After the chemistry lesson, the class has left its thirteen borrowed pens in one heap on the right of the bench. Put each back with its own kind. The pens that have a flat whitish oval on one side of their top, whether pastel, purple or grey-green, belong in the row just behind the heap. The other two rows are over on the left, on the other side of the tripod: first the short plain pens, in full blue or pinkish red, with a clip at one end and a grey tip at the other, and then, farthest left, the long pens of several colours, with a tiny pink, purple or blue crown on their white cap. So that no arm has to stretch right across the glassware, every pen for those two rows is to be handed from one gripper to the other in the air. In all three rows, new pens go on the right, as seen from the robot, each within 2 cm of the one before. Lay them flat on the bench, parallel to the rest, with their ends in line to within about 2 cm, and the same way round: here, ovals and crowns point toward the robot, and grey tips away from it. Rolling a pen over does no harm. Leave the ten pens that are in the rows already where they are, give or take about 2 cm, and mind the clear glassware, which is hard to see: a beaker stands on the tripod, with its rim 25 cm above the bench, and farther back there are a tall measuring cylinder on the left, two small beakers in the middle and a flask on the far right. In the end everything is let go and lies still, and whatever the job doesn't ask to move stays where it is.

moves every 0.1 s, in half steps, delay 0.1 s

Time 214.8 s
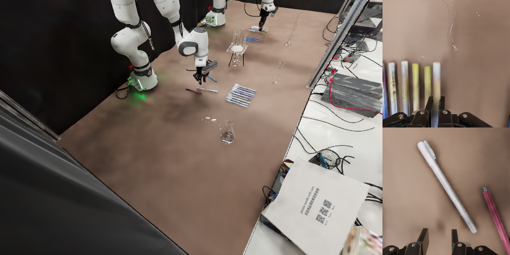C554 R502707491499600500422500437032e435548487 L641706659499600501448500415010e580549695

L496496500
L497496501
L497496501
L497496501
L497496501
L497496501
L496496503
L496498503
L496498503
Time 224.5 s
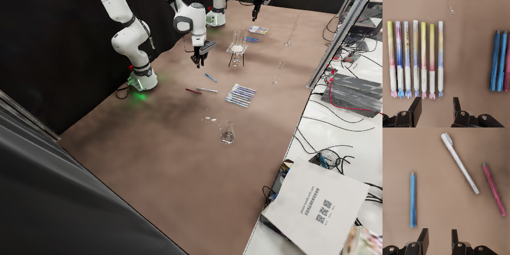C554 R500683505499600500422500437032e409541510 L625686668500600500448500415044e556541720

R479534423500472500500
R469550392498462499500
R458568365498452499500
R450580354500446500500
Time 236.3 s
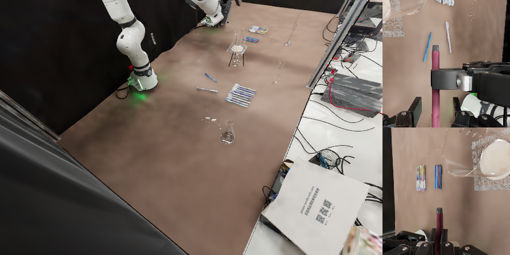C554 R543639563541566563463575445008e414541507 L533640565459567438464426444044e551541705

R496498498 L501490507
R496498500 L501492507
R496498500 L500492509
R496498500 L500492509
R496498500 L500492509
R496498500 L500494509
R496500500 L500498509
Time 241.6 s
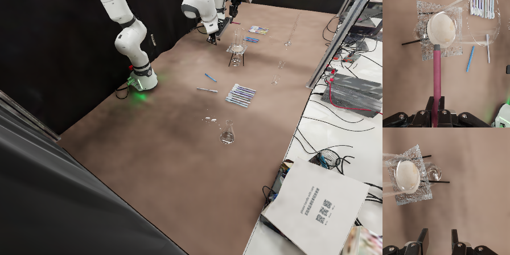C554 R529663529522592533434539435032e413541505 L562655588472583452455445430009e554540715

R487644403464518529500 L616598611540502481491
R488642405464518529500 L616602609541500480491
R489642413466518526500 L618608605543500480491
R491640416469516523500 L619614603543500479491
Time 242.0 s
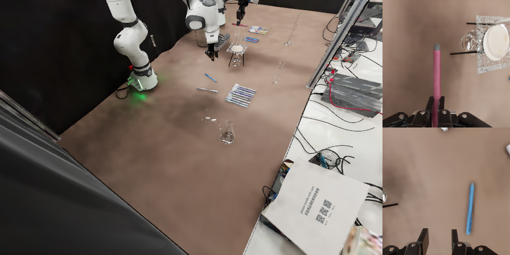C554 R524683513507599511423513437032e426544500 L580667602482593467450463422009e555541713

R501632438479512516500 L620616602545500480491
R510626460488508512500 L620618602545500480491
R519604489495504506500 L614620596543500480491
R521586503 L609620588539500483491
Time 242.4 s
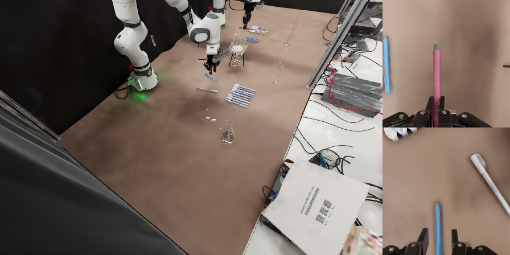C554 R521700502499600500418499443032e439549494 L597681617493599486447485416009e559542705

R523556511 L587624564531500486491
R521532512 L565628544523500489491
R520516509 L541614526516500494491
R518510509 L524598516512500497491
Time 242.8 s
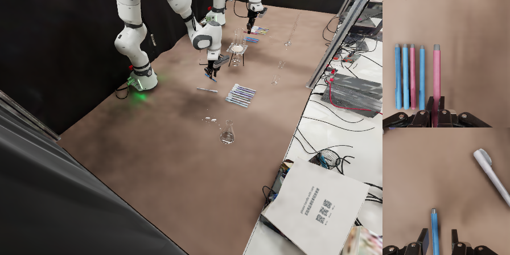C554 R522706503498600500418498443032e445552493 L607697624499600496448496415009e565545695

R516510508 L516566512510502498491
R514510509 L514538509507502499491
R512510508 L509520509507502499491
R508510506 L508510511
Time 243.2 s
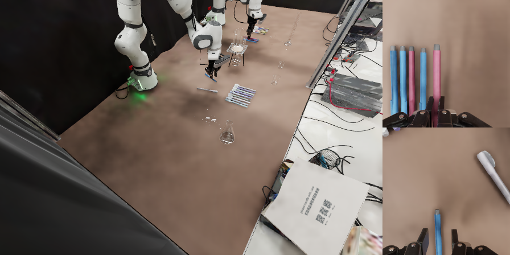C554 R523706503499600500418499442032e446553493 L608704624500600498448498415009e569548687

R505508503 L506510512
R503506499 L505510513507502499491
L505510513
L505510513
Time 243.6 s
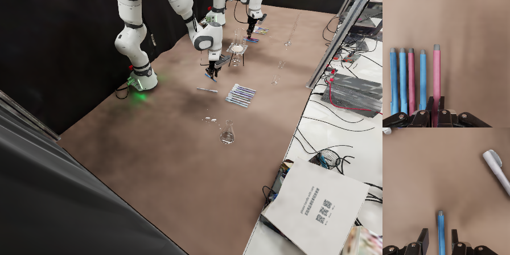C554 R524707504499600500419499442032e447554493 L608704625500600499447500415009e569549687

L505508509
R500496500 L503504504
R497496501
R497496501
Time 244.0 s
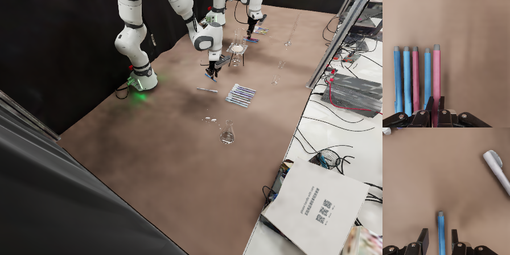C554 R524707503499600500419499442032e447554493 L609705626500600501447501415009e570549686

R497496501
R497496501
R497496501
R497496501
R497496501
R498496499
R498496499
R498496499
R498496499
R498496499
R498496499
R498496499
hold
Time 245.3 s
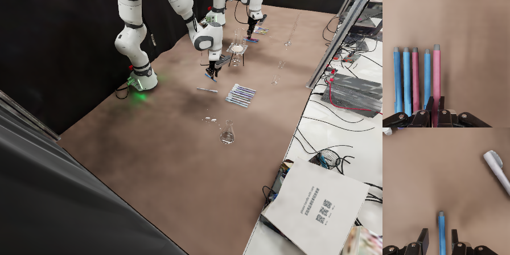C554 R524707504500600500419500442032e447554493 L609705626500600501447501415009e570549686

R496500500
R496500500
R496500500
R496500500
R497512496500496500500
R500522491500494500500
R500526491500494500500
R504530491
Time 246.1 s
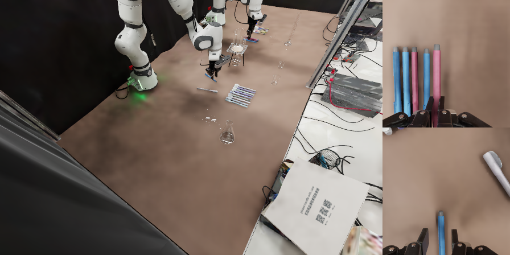C554 R523707503499600499419499441032e447554493 L609705625500600501447501415009e570549686

R506532492 L499504502
R509534495 L498510504
R510534498 L498516504
R510532498 L498522504
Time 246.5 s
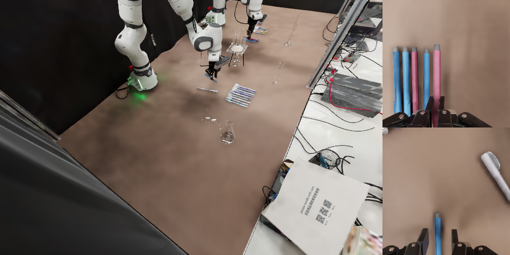C554 R523709502499600499420499441032e448554492 L609705626500600501447501415009e570549686

R512530499 L499524502
R512526499 L500524500
R512524499 L501524498
R513524500 L502522496
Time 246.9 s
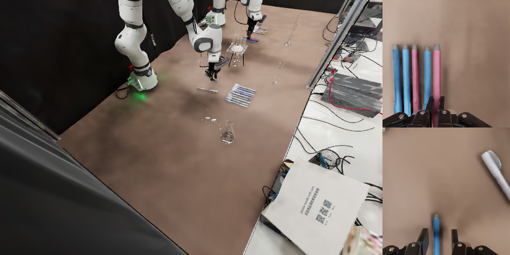C554 R523709502499600499420499440032e449555492 L608707626500600502447502415009e570550685

R513522500 L502518496
R511522501 L503516495
R511516501 L501514494
R511508501 L501514494
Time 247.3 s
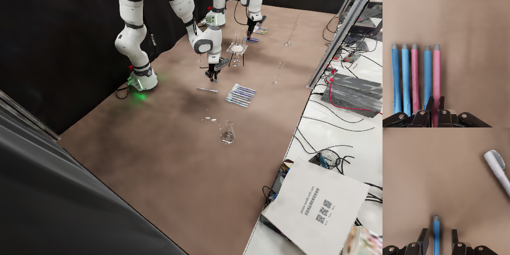C554 R523712502500600500420500440032e450556492 L608707627500600502447502415009e570550684

R511502501500498500468 L501512494496500500514
R507496499500498500468 L500512496497500501508
R503496499500498500468 L501510498497500501508
R496496498499500502484 L502506501
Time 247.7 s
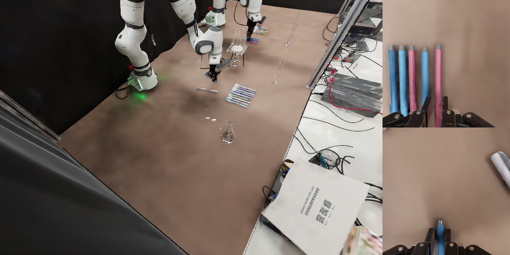C554 R525713503500600500420500440008e452557492 L608709626500600501447501415017e571551683

R494498499499500502492 L504500500
R494498499499500502492 L504498502
R494498499499498502492 L502496501
R494498499 L500496500
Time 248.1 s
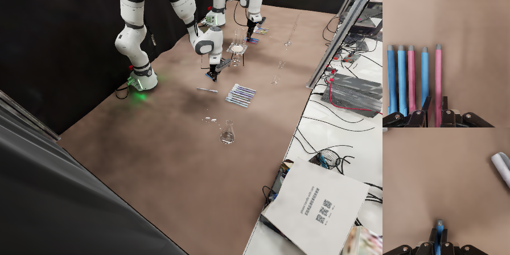C554 R525713503500600500420500440008e452557492 L609710626500600501447501415016e571551683

R496496498 L498496499
R496496498 L498496499
R496496498 L500496500
R496482498 L500480500
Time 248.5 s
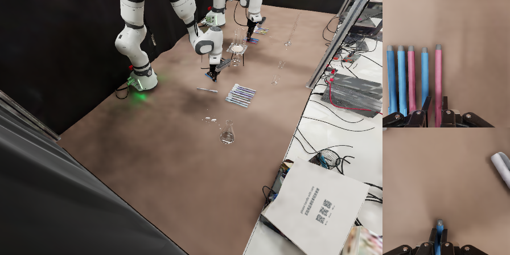C554 R525713502500600500421500439008e451557492 L609710626500600501447500415016e571551683

R496470498 L500464500
R497446501 L500432500
R501426503 L499404502
R504396515501500498492 L492382507
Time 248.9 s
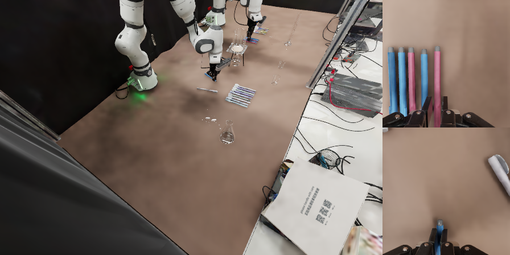C554 R525709502499600499421498438008e448555493 L609706625500600500447500415016e570549687

R503376526503496499492 L488370512
R504372537504492497492 L482390518503500499527
R507376545504490497492 L479414525504498497527
R505402540504492497492 L481450526504498497527
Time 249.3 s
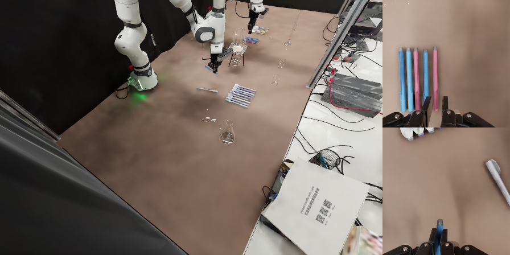C554 R526693507499600498424498435008e439549496 L608690624499600499446498416030e565544697

R504426533503494499492 L483476525504498497514
R501458521 L488490521
R501480512 L490494517505498498500
R501492507 L491494514
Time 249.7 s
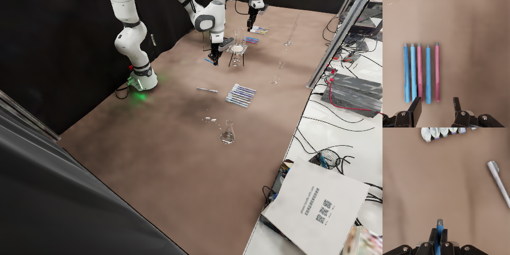C554 R527684510499600497427498432008e433546498 L607687625498600499446498416044e562543702

R501494507505502498492 L494492513
R501494507505502498492 L495492511
R501494507505502498492 L496492509
R502494505 L498492508
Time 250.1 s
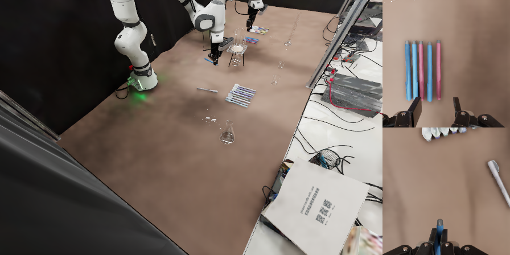C554 R526684511499600498426498432008e432546498 L606687626499600501446500416044e562543702

R504494502 L500494504
R503494499
R503496499
hold
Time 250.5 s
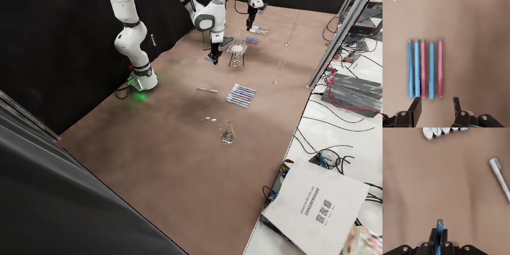C554 R527684511499600500426499433008e432546498 L606686627500600500447500415044e561542704

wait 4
R496502498
R496502498
R496502498
hold
hold
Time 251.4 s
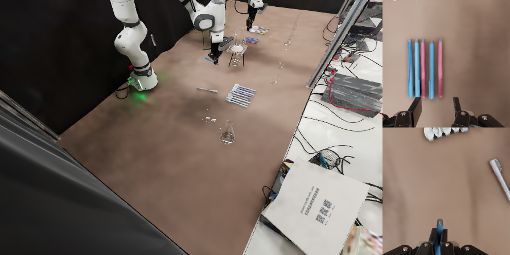C554 R527684511500600500426500433008e432546499 L606686627499600501447500415044e561542704

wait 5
R504486515509498495492 L487492489496500503500
R507474532515496492492 L475480479491500505500
R512450559527490482492 L448456460484500510500
R516432578534486474492 L426430440475500515500
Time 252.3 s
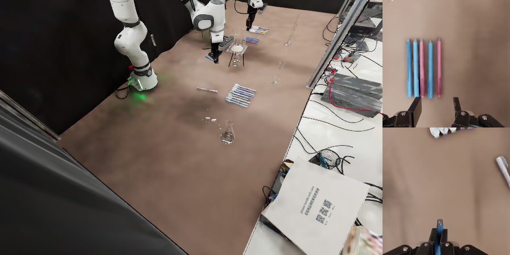C554 R528681516504600508427508432008e429545500 L603686626498600499447498415044e560542705

R515418589538484467492 L405404426466502519500
R512414590539484465492 L391386421463504522500
R513412593538484463492 L384378422460504523500
R513412597539484461492 L381376425460504523500
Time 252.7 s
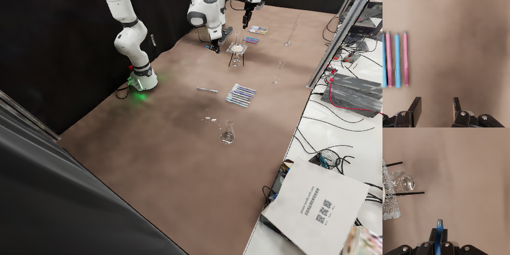C554 R532668530520593532437537432008e421542503 L590674613489598484449480417044e557541711

R516412605540484462492 L382378428460504523500
R518410611540484462492 L381382430462504524500
R524408611537484464492 L383384429462504524500
R529404611535486468492 L386384428462502524500
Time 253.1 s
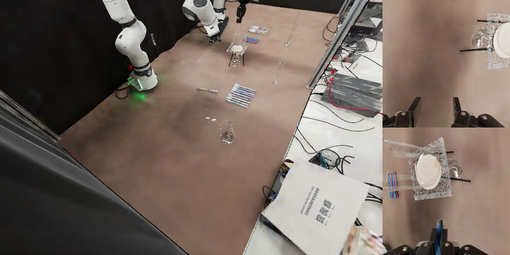C554 R535656544536578551453563438008e413541506 L572658601478592467452460422044e554540720

R534406605528488478492 L389384422460502523500
R541408599522490486492 L392382420458502522500
R543422582514492493492 L394384416458502522500
R540436570512494497492 L396384417458500522500
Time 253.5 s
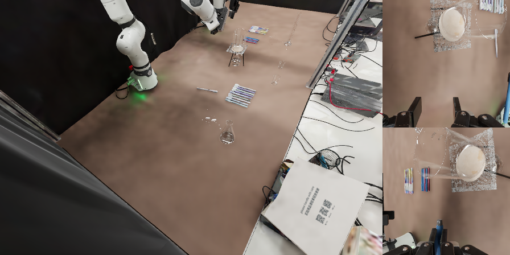C554 R538644556542569559463573442008e410541507 L555642589466581452457441432044e553541725

R529460551510496503492 L401408415463500518500
R519478538509498504492 L409432412466500515500
R512490530507498508492 L431480418478498509500
R509494527507498508492 L452524419488498503500
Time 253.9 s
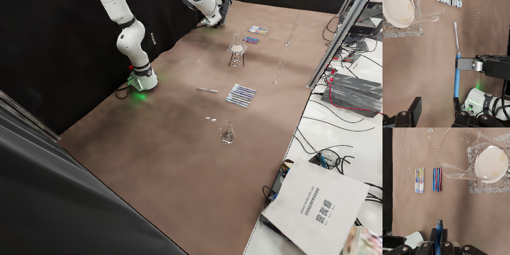C554 R541639559543567561465574443008e410541507 L539630579458567439464426443044e554541723

R509494527507498508492 L472548424
R509494527505498507492 L483554430
R511496523504498506492 L488546437
R510502516 L492536443
